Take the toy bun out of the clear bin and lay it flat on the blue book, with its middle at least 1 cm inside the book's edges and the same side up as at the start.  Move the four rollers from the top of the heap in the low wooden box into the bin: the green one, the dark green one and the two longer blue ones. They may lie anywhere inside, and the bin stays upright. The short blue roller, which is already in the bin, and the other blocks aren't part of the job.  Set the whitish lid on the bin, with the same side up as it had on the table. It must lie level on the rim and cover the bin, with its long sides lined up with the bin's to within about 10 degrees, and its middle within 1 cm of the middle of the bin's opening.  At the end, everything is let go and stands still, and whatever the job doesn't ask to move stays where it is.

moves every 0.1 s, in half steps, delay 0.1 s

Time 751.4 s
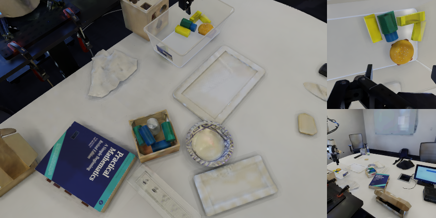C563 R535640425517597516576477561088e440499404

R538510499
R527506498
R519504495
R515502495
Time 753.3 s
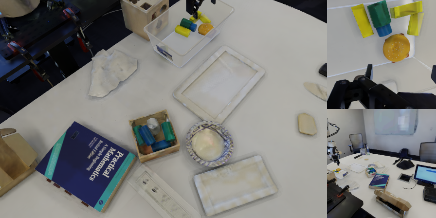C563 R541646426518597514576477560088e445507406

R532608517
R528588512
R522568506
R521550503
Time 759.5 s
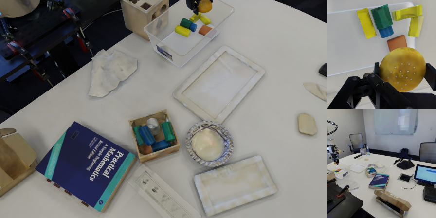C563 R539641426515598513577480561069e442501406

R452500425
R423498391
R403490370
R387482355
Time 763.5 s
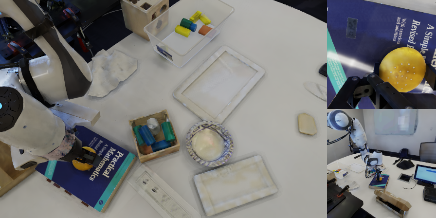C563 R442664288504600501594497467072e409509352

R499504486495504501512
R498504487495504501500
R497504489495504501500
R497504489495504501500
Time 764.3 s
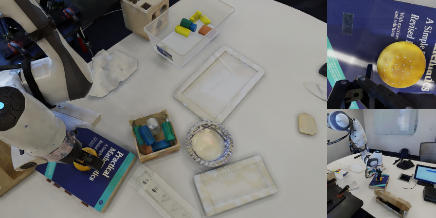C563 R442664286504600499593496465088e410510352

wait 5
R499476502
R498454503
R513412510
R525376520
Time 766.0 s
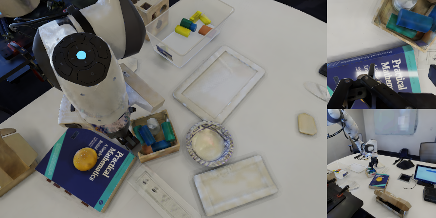C563 R475642298495600506569508428082e424502369

R565508516513536510500
R544508508510526506500
R527506505509518505500
R517502506510514503500
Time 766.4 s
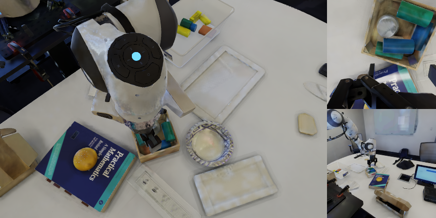C563 R486643301492599510554513417082e430508371

R512500507510510503500
R507498509508506502500
R505498508506504501500
R501498510506502501500
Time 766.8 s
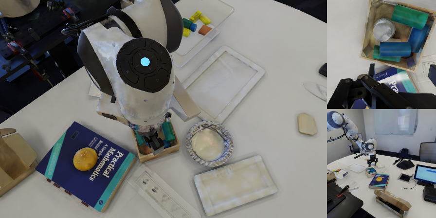C563 R488643301492599511551514415082e431510370

R501498510506502501500
R499498509506502501500
R500498507506502501500
R500500504
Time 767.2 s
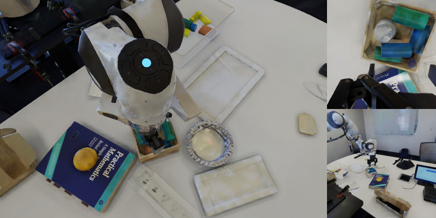C563 R488643302492599513550515415082e431510370

hold
hold
hold
hold
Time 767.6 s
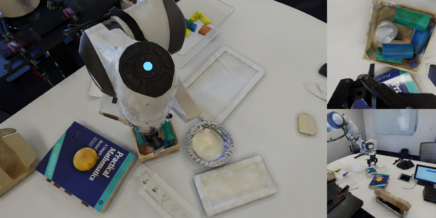C563 R488643302491599514549517415082e432511370

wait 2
R503516502500496500500
R509536505503494499500
R508550507503494499500
R507558509
R506552506
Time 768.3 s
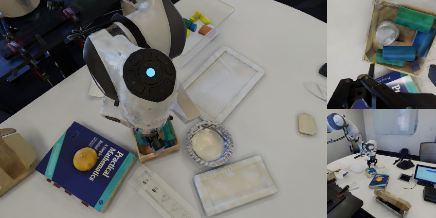C563 R488648303490598515550519416082e433514370

R508544502
R510536499498498496500
R511532497496498495500
R511530497497498493500
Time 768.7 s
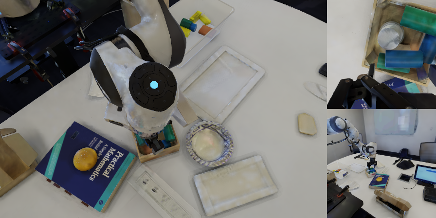C563 R487654305488598516550520416082e434518369

R510530499497498493500
R508528498497498493500
R509524496497498493500
R510516495497498493500
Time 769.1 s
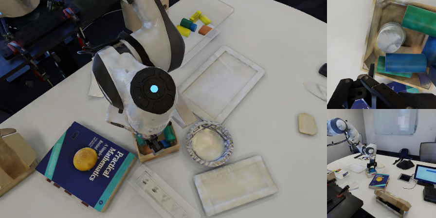C563 R487657305488598516550520416082e435519369

R512510496497498493500
R513506494497498493500
R512504496497498493500
R512504496497498493460
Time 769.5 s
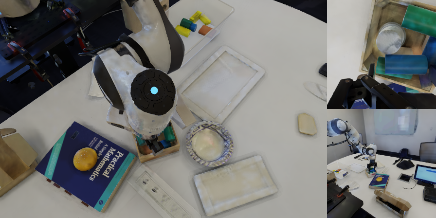C563 R487658305488598516551520416082e435520368

R510504495497498493460
R507504497499500495460
R503504499499500497460
R498502499499500497460
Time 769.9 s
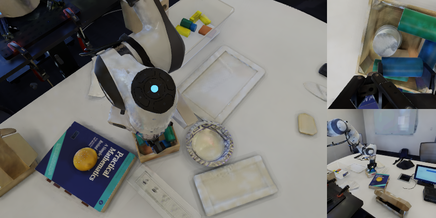C563 R489658304490598515552518416058e435520368

R497502501500500500460
R496500502500500500460
R496500502500500500460
R496500502
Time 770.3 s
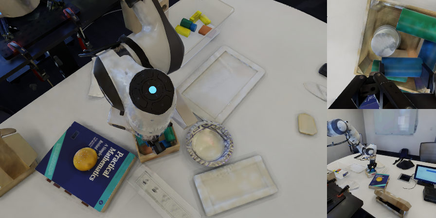C563 R489659304491599515552517416056e434520368

R496500502
R496500502
R496500502
R490486508
R485474514
R482456517
R483440520
R487420518
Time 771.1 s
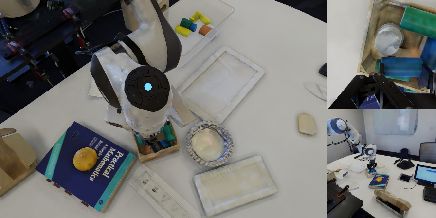C563 R487657305491599515551517416056e434518368

R491404515
R492410514
R490420513
R486440512501498505490
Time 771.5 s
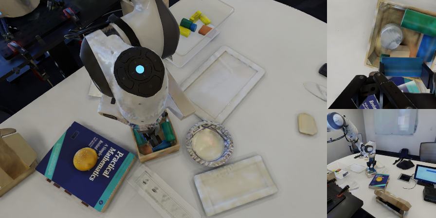C563 R487648306494599514551515416056e431511370

R483456513502498508490
R484468511502498508490
R485476510502498508490
R486478508502498508490
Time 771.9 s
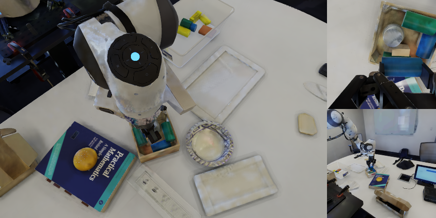C563 R487644306495599514552515416056e430507371

R489478507502498508490
R490478505502498508490
R491478504502498508490
R493478503500500507490
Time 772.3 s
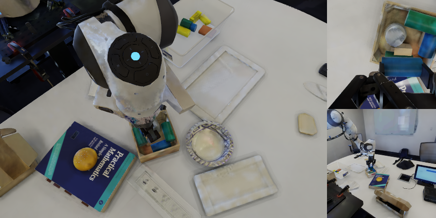C563 R486643307493599515552516416056e430506372

R497484501
R498492499
hold
R499506497
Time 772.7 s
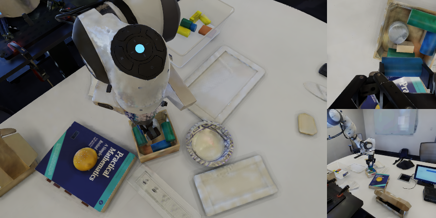C563 R486640307491598515552517417056e430505373

R501506498
R501506498
R501506498
R501506498
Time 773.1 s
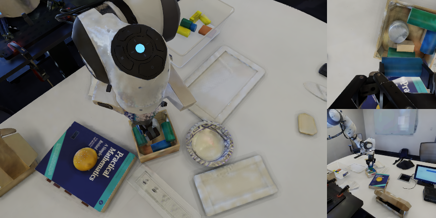C563 R485640307490598515551518416056e430505373

R501506498
R501506498
R504504498
R504502498
R505502496
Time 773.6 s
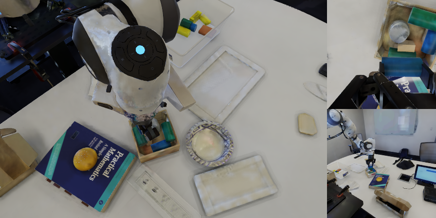C563 R485641308490598515551518416056e430505373

R505500496
R505500496
R511498513499498497490
R514498532499496497490
R525494575496492495490
R533490613494490494490
R539482656492488493490
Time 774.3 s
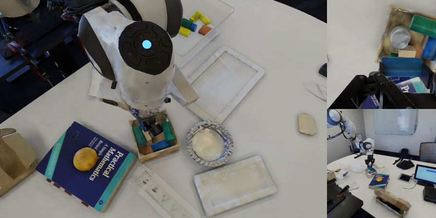C563 R488642312491599514553517417056e431504375

R539472684492488493490
R535464698492486493490
R528460699491486492490
R523460696491486492490
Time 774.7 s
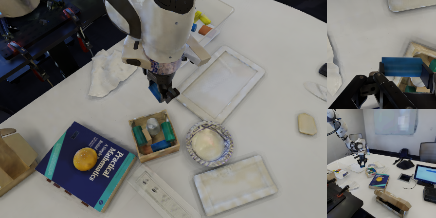C563 R498641337492599510559513421056e434498387

R521462690492486490490
R522464688492486490490
R521466686492486490490
R524466682492486490490
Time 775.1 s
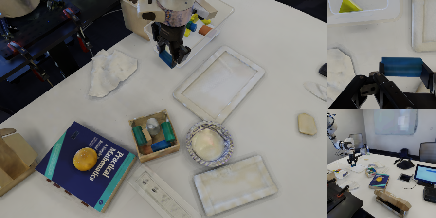C563 R506638366494600506566508425056e433491400

R526468681493486491490
R525496672493488491490
R525524660493488491490
R512582605494492494490
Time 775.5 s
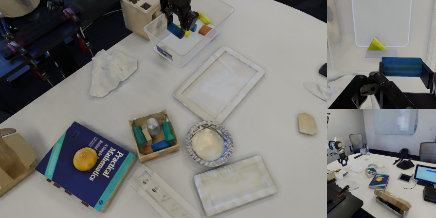C563 R513636395497600502572504430056e433489412

R502632555496496495490
R497652510
R500654488
R507626488
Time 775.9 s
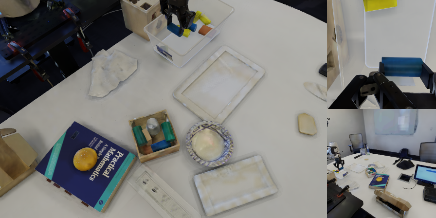C563 R512651406498600500574501433056e440497418

R512600496
R513570501503502495490
R511552504503502495490
R510534503503502495490
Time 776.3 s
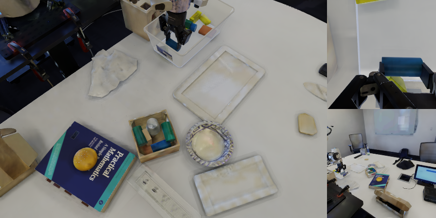C563 R511667405497600498574501433056e447509417

R507524504503502495490
R508512502503502495515
R507506504505502496515
R505500503505502496515
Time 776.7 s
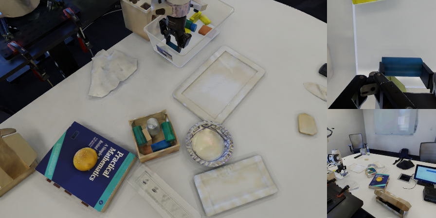C563 R512671405498600498574501433059e449512417

R505500503505502496509
hold
hold
hold
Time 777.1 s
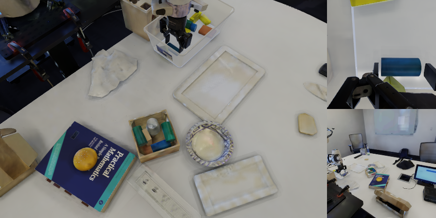C563 R512671405498600499573501432071e449512417

hold
hold
hold
R496500500
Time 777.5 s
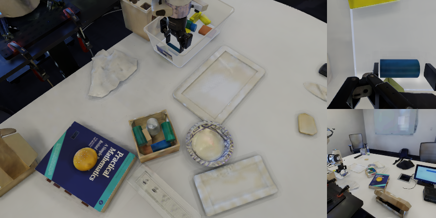C563 R513671405499600500573501432071e449513416

R496498500
R496498500
R496498500
R497498501
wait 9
R500474500
R500450500
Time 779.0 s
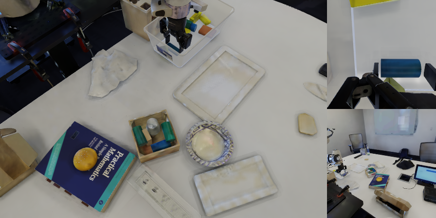C563 R513671405500600500573501432071e448512416

R497406501
R495368501
R486334485
R478314470
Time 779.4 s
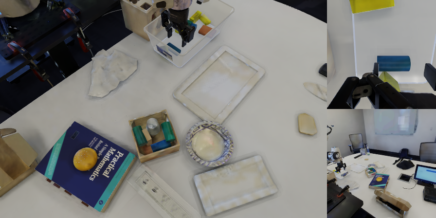C563 R515660405502600501573499432071e444504416

R469338423499508506500
R463370382499518506500
R458428344499526506500
R461476325500528507500
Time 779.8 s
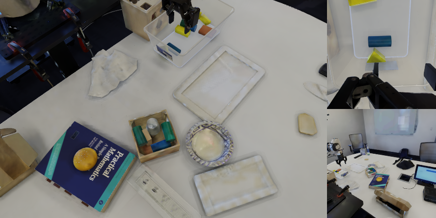C563 R515637394503600500569498428071e434490414

R465510318500530507509
R472526318503530507509
R484530320503530507507
R496532320501528505500
